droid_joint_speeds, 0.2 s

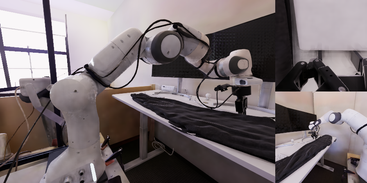R joints -21 47 6 -63 -13 114 73, 736 -268 10, 3 -14 -99, 100 9 1, 56. Camera -40 -444 242, 53 83 -17, 84 -54 0

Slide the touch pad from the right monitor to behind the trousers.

[0.08, -0.11, 0.02, -0.19, 0.01, 0.05, 0.14, 0.37]
